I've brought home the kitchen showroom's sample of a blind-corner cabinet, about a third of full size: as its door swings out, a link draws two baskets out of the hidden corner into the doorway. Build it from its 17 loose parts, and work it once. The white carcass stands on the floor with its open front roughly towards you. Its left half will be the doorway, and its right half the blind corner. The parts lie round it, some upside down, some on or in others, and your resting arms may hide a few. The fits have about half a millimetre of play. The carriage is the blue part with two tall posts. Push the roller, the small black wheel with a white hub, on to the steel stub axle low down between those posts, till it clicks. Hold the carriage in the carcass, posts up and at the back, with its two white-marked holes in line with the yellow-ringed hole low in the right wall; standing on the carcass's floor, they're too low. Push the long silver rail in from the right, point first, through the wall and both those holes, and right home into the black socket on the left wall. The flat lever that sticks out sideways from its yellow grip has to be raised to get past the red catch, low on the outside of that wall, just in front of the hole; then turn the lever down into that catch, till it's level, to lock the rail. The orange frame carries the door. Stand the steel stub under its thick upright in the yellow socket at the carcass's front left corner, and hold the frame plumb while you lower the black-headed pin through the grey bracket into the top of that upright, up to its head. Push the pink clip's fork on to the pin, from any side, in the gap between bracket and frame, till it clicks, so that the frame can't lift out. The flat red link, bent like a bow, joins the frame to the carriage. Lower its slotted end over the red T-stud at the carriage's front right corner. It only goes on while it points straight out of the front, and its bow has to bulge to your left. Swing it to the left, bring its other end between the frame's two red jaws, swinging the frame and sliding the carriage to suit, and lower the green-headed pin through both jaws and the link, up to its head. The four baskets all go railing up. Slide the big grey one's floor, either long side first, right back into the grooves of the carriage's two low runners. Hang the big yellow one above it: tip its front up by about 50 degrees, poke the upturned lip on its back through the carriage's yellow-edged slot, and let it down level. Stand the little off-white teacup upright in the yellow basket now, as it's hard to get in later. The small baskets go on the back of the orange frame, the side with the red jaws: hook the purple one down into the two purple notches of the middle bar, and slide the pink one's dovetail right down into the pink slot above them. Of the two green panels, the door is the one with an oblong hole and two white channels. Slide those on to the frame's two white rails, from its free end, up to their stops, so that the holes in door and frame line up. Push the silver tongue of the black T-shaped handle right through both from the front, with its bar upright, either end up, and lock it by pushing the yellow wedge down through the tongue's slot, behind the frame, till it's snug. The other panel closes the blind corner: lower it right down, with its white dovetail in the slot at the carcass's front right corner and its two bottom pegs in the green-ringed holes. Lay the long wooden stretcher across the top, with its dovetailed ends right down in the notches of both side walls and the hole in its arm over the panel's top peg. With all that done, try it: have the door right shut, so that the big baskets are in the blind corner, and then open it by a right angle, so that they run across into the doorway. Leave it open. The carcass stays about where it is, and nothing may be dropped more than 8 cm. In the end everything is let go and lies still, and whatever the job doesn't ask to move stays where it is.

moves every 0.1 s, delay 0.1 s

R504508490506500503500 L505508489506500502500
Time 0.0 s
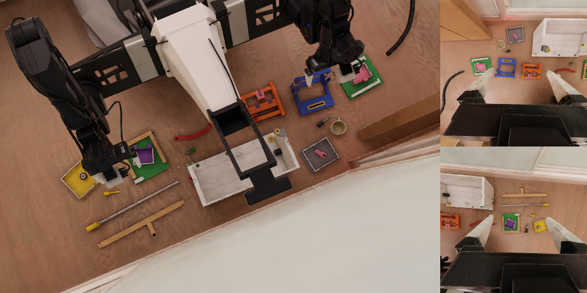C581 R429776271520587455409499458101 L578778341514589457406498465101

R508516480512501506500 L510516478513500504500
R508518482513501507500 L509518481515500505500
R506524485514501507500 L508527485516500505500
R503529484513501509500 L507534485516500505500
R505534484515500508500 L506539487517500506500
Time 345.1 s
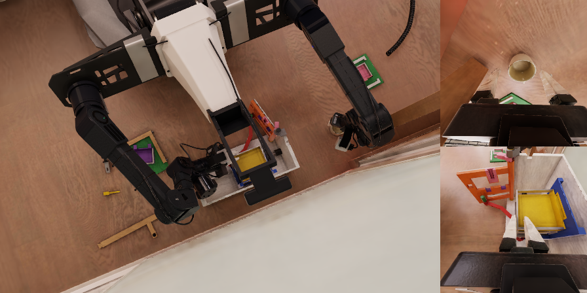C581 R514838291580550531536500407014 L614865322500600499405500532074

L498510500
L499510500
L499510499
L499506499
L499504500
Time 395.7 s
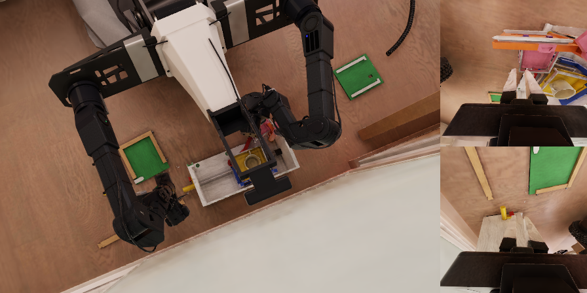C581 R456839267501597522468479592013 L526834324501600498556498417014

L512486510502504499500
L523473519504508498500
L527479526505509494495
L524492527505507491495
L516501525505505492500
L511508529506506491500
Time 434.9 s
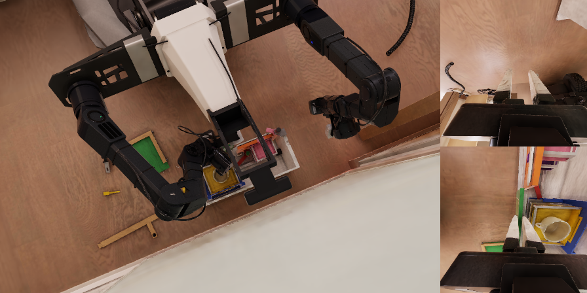C581 R499835297524596511538501408007 L582822333490596526402496479028

R506499502
R503499502
hold
hold
hold
R502499499
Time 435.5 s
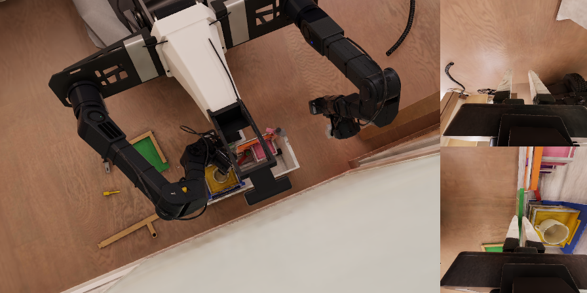C581 R501834297524596511538501407007 L582822333490596526402496479028

R502499497
R503499495499501499493
R502499495
R502500495
R501500497
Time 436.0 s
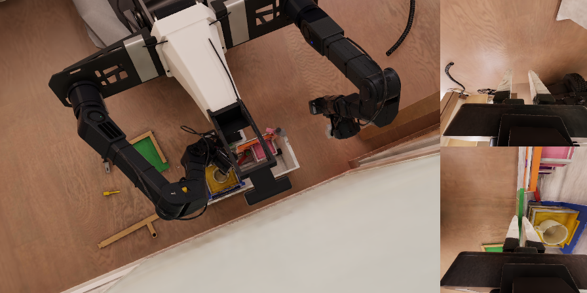C581 R501834297525596511538501407007 L582822333490596526402496479028

R501499497
R500499497
R500500497
R500500497
hold
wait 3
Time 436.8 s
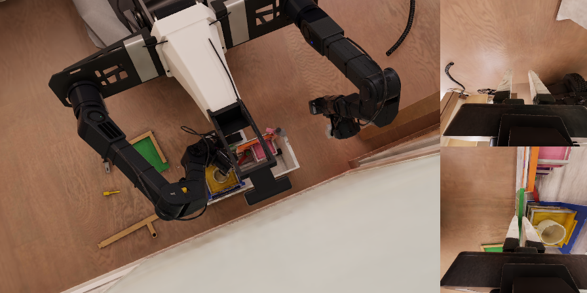C581 R502834296525596510538500407007 L582822333490596526402496479028

R503500502
R505500503
R506500504
R508500504
R509500504
R509500504
R508500504
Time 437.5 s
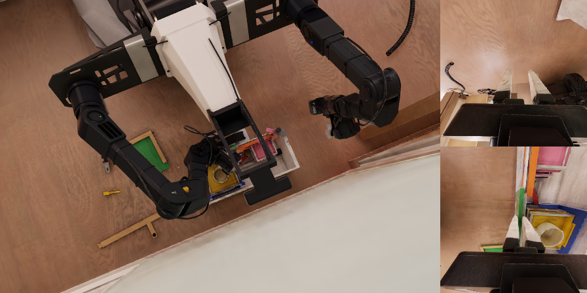C581 R504834297525596510538500408007 L582822333490596526402496479028

R500500500500500500493
R500500500
hold
hold
hold
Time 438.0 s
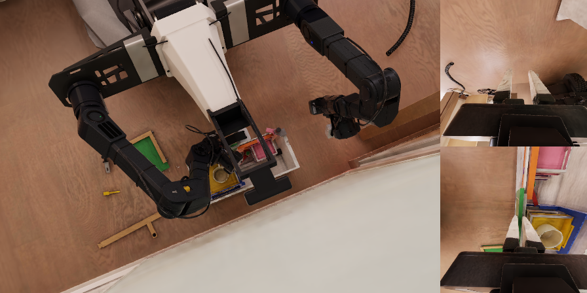C581 R505834297525596510538500408007 L582822333490596526402496479028

R502501502
R505500503
R506500503
R509500504
R509501504
R508500504
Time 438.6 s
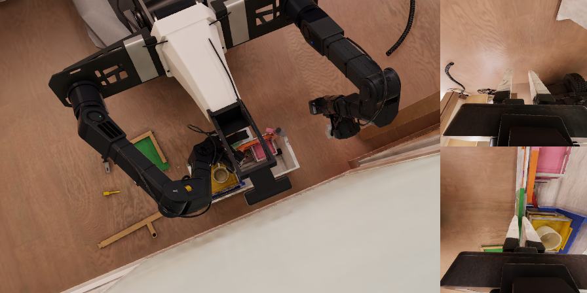C581 R507834298524596510539500408007 L582822333490596526402496479028

R508500504
R509500504
R508500504
R508500504
R508500504
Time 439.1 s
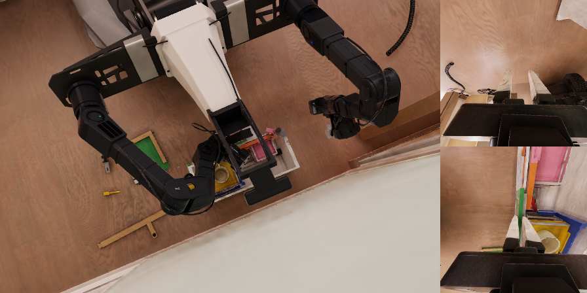C581 R510834299524596510539500408007 L582822333490596526402496479028

R508501504
R508501504
R509500504
R508501504
R508501504
